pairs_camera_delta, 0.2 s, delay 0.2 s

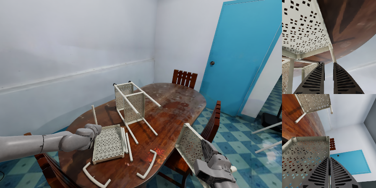R 325 247 586, 16 -33 93, 23 -90 -36, 2. L -329 244 853, -18 10 98, -97 -20 -16, 28. Base. Camera 729, 1 -89 -45

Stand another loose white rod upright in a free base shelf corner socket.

R: position x=+0 y=+0 z=+0 rotation rx=-0.1 ry=+0.0 rz=+0.0 grip=-2 | L: position x=+61 y=+17 z=-19 rotation rx=-8.9 ry=+3.6 rz=+28.1 grip=+1 | base forward=+0 left=+0 turn_left=+0.0
